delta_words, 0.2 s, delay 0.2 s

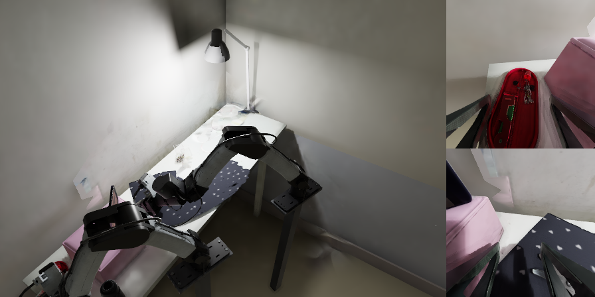R -302 932 747, -85 45 29, 35 6 93, 65. L -502 950 445, -59 45 67, 71 -10 69, 93. Camera 982, 0 67 74, 100 0 0

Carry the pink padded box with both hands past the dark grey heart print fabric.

R left 2 up 9 away 4 cw 2 tipleft 2 close 1 L left 3 up 28 away 3 tipaway 3 tipleft 1 open 1
